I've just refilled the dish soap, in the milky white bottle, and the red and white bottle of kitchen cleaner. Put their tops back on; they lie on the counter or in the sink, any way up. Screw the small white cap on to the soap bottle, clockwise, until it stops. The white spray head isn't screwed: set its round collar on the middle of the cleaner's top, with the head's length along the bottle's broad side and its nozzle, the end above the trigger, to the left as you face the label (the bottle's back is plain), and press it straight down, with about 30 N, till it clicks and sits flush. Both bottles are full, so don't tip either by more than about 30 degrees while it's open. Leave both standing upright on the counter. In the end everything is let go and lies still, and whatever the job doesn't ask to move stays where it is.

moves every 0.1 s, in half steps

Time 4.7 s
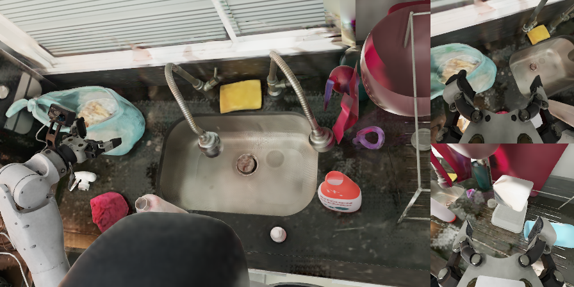C563 R573705294475528593597500526122e536725190 L354700346538558572589498455121e338702233

R480490480501496508460 L524494484493504505460
R460480460505492514460 L549488470487508509460
R452480449503492516472e489472419 L562484464487510513462e459448488
R471492465501496510491e498470432 L538490477491506509481e457446482
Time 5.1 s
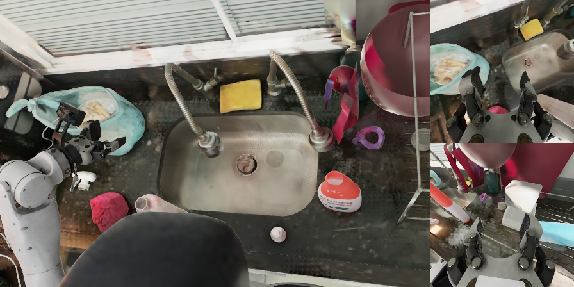C563 R566701287468522592595508530082e534723182 L363698341538565566587499451075e334697232

R469494465499494510500 L537496473489508511492
R458482458503492514500 L549494466485508511500
R452480449504492516500 L560484463485510513500e464428503
R471490467501494510500 L538488477491506507500e464430495
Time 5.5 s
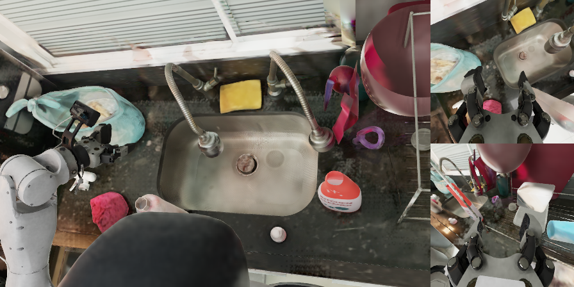C563 R558697279461516591592517536081e531718172 L372695335537573558585499447071e328686233

R473488469501494508500e490476461 L534496475491506511500
R459474462505490511500e484472454 L550496464485508511500
R454472458505490513500 L562486462485512513500e474406516
R457468462507488509500 L560488461487510513500e477390514
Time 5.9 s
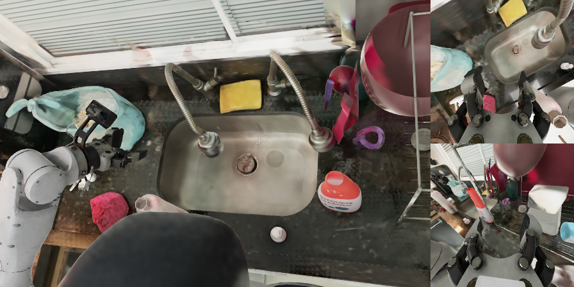C563 R550691272454508588587522544081e528714164 L383693328535580549582499442071e323670235

R461464466508486505500 L556498461487508515500
R463464470508488503500 L556504461487510515500
R464460475508486499500 L556504461487510515500
R466454479510484497500 L556508461487508513500
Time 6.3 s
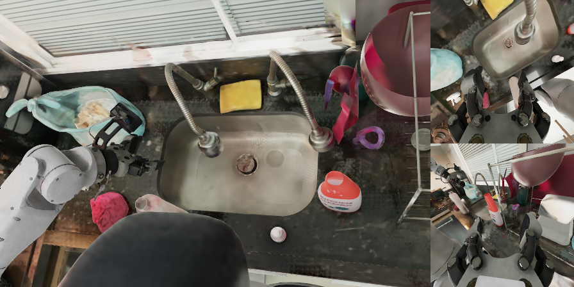C563 R542682266445501583582520554081e528710160 L396693320531587539578500438071e323644238

R467454483511484495500e516496501 L550514462489506513500
R469450489513484491500e523504512 L552516463489508513500
R472442493517484490500 L558520461489508513500
R472442493517482488500 L556522463489508511500
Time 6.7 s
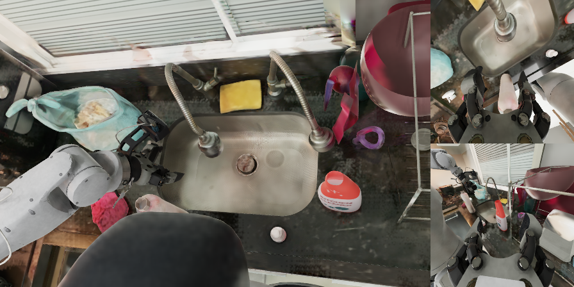C563 R536672264435496576576510565081e533709161 L407696313525592530575501434071e331625244

R472442493515482487500 L554526461491508511500
R470440493515484487500e545510534 L556528463491506511500
R470440493517484488500e544518544 L558530461491508509500
R472442493517482488500 L556532463491508509500
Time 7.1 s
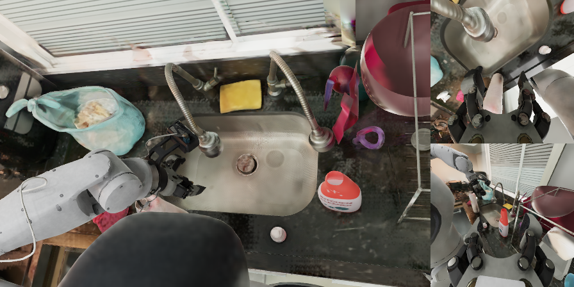C563 R530660262426494567567497574081e542710167 L418701306521595523573501431071e341615252

R472446495515482487500 L556534461491506509500
R474448498513484487500e553504553 L556534463491506509500
R484468497509490493500e530516549 L532520475495506506500
R484472499509492491500 L534520477495506506500
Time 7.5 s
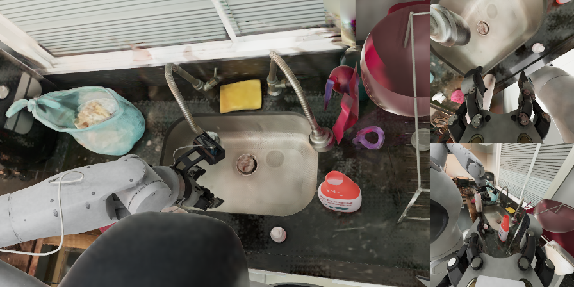C563 R526652262420495560560486579081e551710175 L427706299516597518570502429071e352610261

R480466500509488489500 L547526470493504507500
R476458498509486487500 L556532463491506509500
R486474499507492493500e530500545 L534520479495506506500
R486478501505492490500e527502551 L536520479495506506500
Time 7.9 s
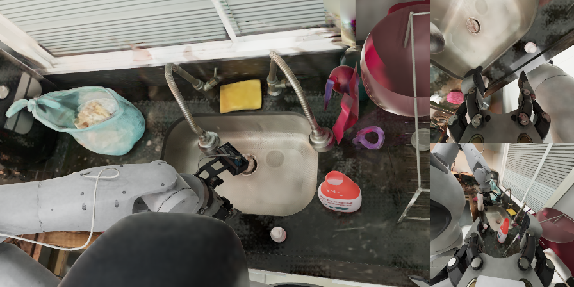C563 R523646262416498554553479582081e559708182 L436711294512598514568502427071e363608269

R482474502505490488500 L549526472493504507500
R478472504505488484500 L558530463491506509500
R486482503505492490500 L534518477493504505500
R488486503503494490500e525486534 L536520477496504504500
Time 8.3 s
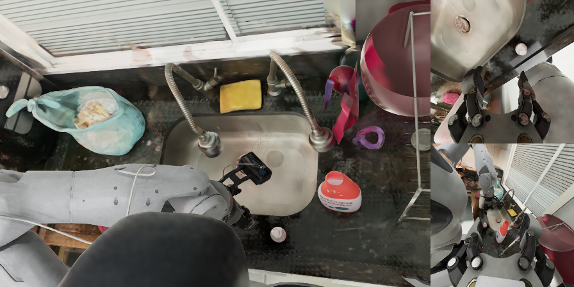C563 R519642263413504549546472584081e566704188 L445716289507599509566502425070e375609275

R486486505501492488500e531478539 L549526470493504505500
R483484506501492484500 L553530465491508507500
R487490505501494488500 L534520479495504506500
R491496505499496490500 L528516482496502504500
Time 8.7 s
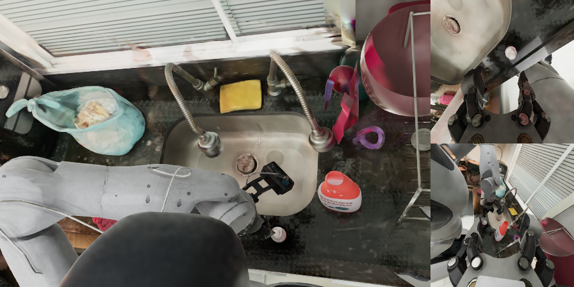C563 R517640264411511545540468586081e571699193 L453720283503600505564501423070e386611280

R491498505499498492500 L530514483496502504500
R491500505499498492500e514486519 L528514482496504504500
R493500505499498492500e512490521 L522512484
R496498504499498494500 L517510488498502504500
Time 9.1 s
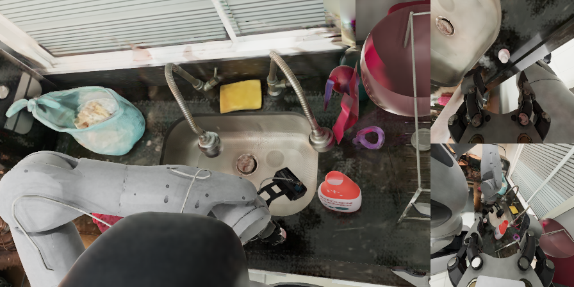C563 R516640265411516543537467587081e574696196 L458723280501600502562501422070e392613282

R498498504 L515508489
R498500502498498496500 L513506491
R498500502 L511506493498500502500
R496500502500498496500 L513506493
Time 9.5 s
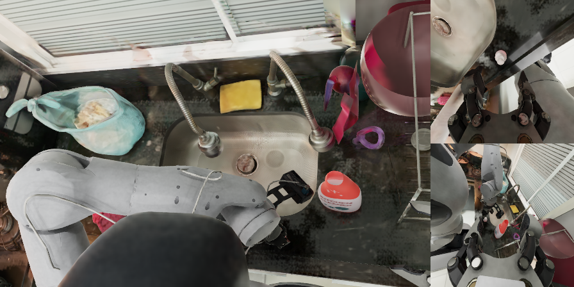C563 R515640265411518542535467588081e575694197 L460724279500600501562501422070e396614282

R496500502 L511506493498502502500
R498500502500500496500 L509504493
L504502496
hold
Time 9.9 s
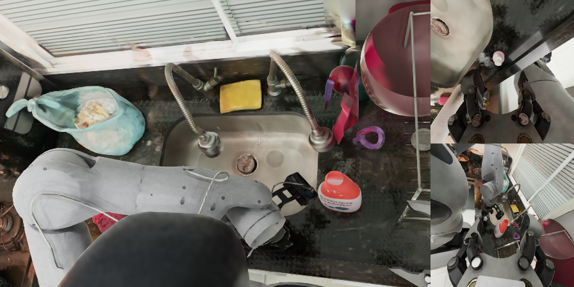C563 R515640265411520542534467588081e576692197 L461725278499600501561501421070e398615283

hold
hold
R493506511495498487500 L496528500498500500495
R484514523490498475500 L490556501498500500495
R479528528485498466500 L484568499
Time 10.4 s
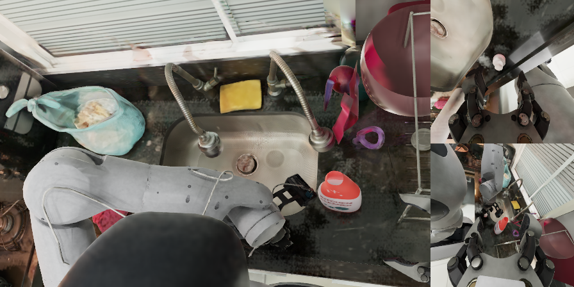C563 R513642268414531540530467590081e579685199 L461732279500600500561501421066e399619285

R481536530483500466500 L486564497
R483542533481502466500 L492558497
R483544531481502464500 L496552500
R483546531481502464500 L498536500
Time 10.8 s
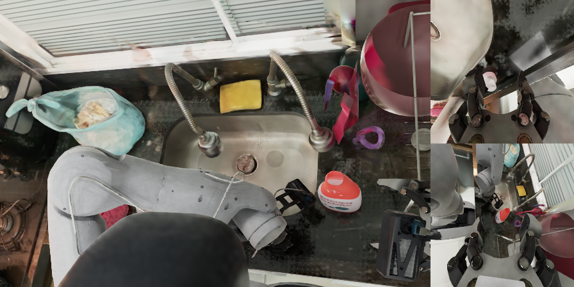C563 R510649275425555536524471593081e584668203 L460742280499600501562501421066e402625288

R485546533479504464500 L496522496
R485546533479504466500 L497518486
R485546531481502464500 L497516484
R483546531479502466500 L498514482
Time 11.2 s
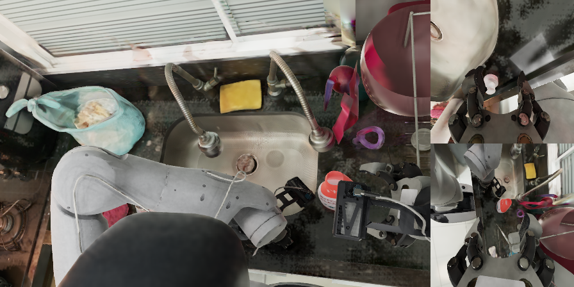C563 R507658281443576529520478595081e584649209 L459743281499600502562502422068e402626289

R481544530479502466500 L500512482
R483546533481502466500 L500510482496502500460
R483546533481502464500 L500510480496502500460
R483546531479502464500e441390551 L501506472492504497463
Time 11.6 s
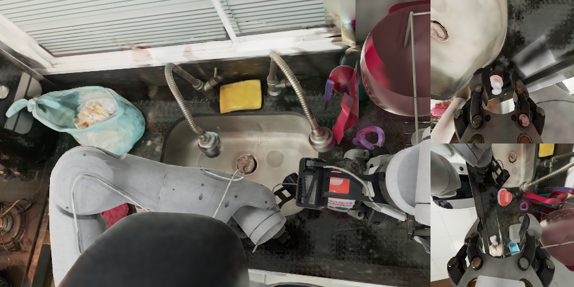C563 R504667288464591519518487597081e577630219 L458743284498600505564505423035e401626289

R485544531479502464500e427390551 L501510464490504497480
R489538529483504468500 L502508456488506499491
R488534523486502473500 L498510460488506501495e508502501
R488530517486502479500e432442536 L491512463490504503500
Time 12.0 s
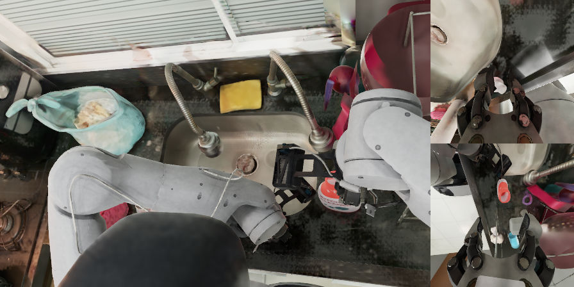C563 R502674293484598509518494598081e564614229 L461742284501600505562503422023e401626289

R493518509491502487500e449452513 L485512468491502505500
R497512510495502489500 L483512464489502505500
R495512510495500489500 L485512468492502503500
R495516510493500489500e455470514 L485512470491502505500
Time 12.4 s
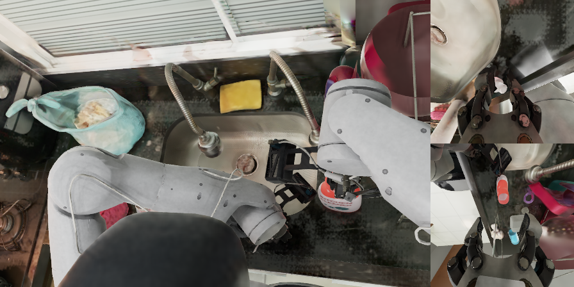C563 R501676296492600505518497598081e556607232 L461742283502600504562502422022e400626289

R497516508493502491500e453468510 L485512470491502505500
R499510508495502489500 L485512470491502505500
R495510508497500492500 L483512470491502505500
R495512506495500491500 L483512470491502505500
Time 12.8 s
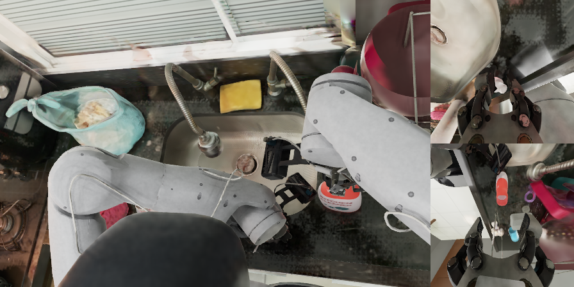C563 R500678297498600502519499598081e548603234 L461742283502600504562502422021e401626289

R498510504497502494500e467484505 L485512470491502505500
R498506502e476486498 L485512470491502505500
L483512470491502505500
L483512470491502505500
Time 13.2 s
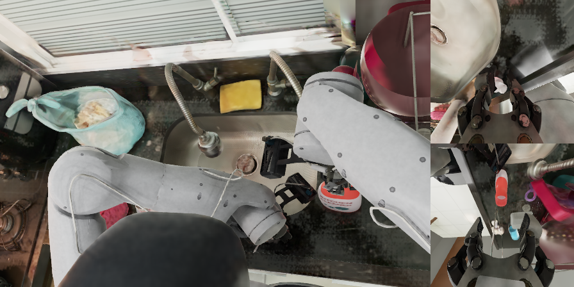C563 R500679298501600501519499598081e545601235 L461742283502600504562502422021e400626289

L483512470491502505500
L483512470491502505500
L482512472491502505500
L482512472491502505500
L483512470491502505500
L482512472491502505500
L482512472491502505500
L482512472491502505500
L482512472491502505500
L482512472491502505500
L483502484491500505500
L484490499491500505500
L482486502493500505540
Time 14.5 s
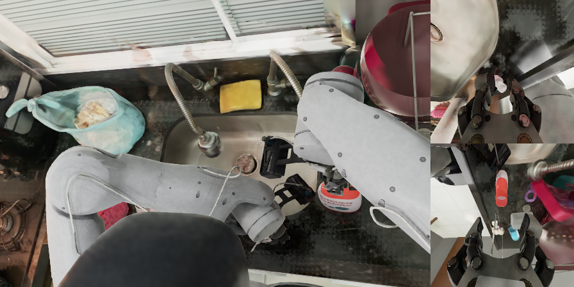C563 R500679298500600501520499598081e545601235 L459741282500600500561500421027e399625289

L487482509500500502540
L486464505502500500536
L476450496500500500517
L461446484500500498507
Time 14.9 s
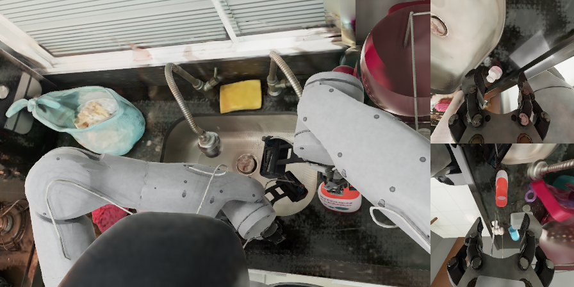C563 R500679298500600501520499598081e545601235 L455734282499600500561500421068e395620286

L450446477
L467466485
L490488497
hold
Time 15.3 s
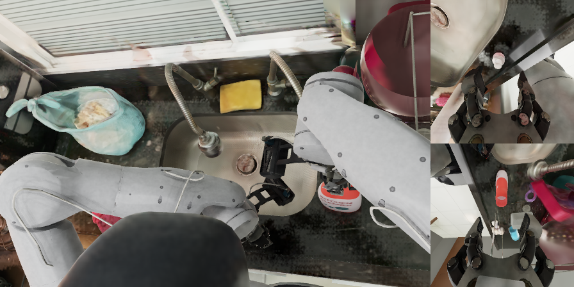C563 R500679298500600501520499598081e545601235 L449728279500600500561500421069e388615283

hold
hold
hold
hold
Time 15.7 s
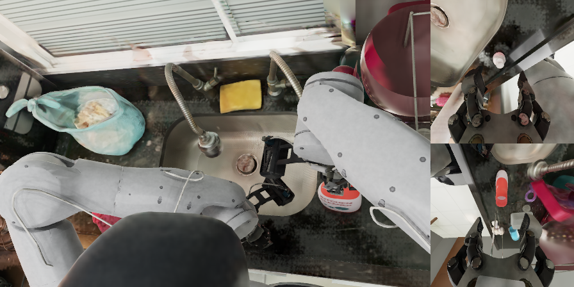C563 R500679298500600501520499598081e545601235 L449728279500600500561500421069e388615283

hold
hold
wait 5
R494528499498498500500 L498512502500484500496
R490556499498496500500 L498522502500466500500
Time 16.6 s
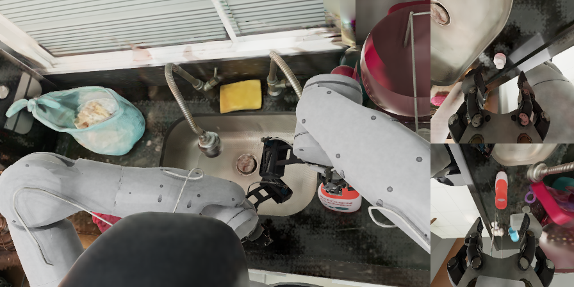C563 R499682298500600501519499598081e545601236 L449729280500600501568501427067e387617284

R492570495 L496530498498462500500
R496566496 L498530496498462500500
R498562498 L498530496498464500500e509520511
R500554498 L500528496498472500500e516506505
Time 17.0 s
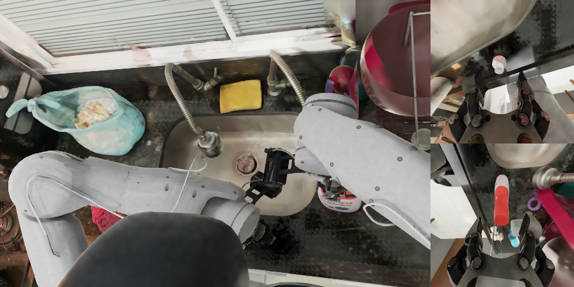C563 R498695298500600501518499598081e545604241 L449735279500600500586500448066e387622287

R502538496 L496522502500482502500
R502518496 L498524500500492500500
R500506500 L500528498e528492499
L498526498498498502500e537484493
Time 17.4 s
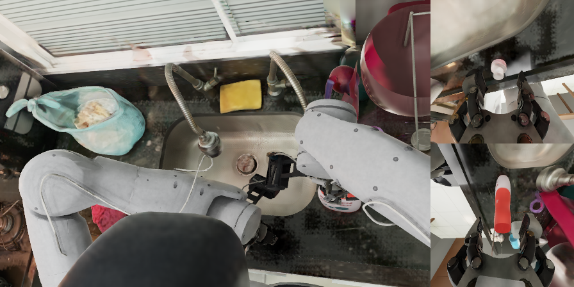C563 R498698297500600500518500598081e545605243 L449740279500600499589500454066e390623288

L495518506
L500516504
L500516498e522492496
L500514498500498500500e525488492
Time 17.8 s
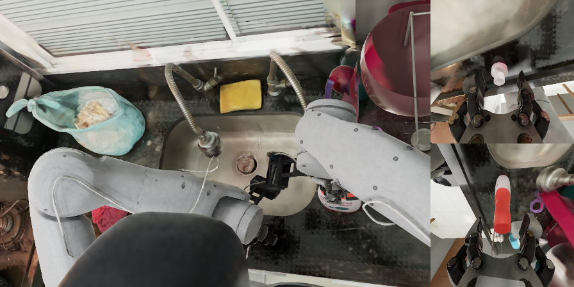C563 R498698297500600500518500598081e545605243 L448743279499600499589500454066e394622287

L498512504
L500512502
L502510498
R500500500500498500460 L502506498498500500460e514494495
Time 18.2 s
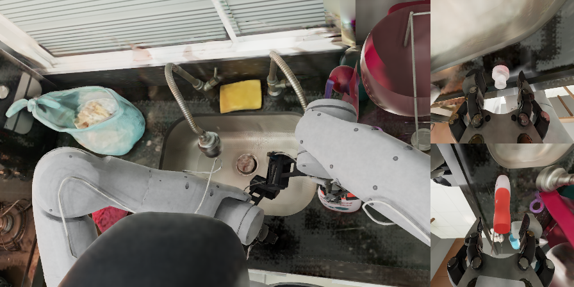C563 R498699298500600500518500598075e545605243 L448745279499600500589501455059e396622287

R500500500500498500460 L502504498498500500460e513492495
R500500498500500502460 L498500502502502500468
R500500498500500502464 L500500500500502500476
R500500498500500500476 L500500500500500500476
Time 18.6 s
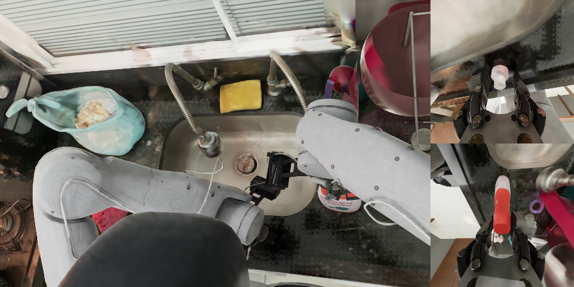C563 R498699298500600500517500598033e545605243 L448745279499600500589501454045e398621287

R500500500500500500480 L502500500500500500476
R500500500500500500480
R500500500500500500480
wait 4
R500492500 L498470502
R500484500 L496440502
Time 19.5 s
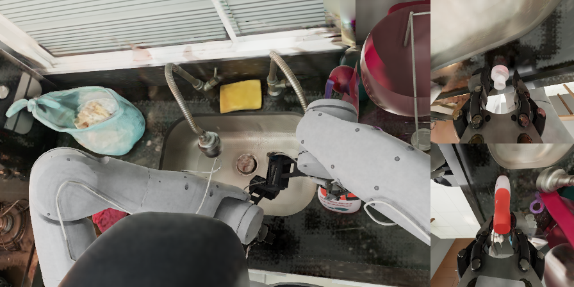C563 R498698297500600499517501598033e545605243 L448741279498600499589501454045e396618285

R502480500 L495428506502498498490
R502484504502528498490 L486432505502494498490
R500490504502556500490 L473432506500492498490e460444454
R504494504502564498490 L469434507500492500490e461444448
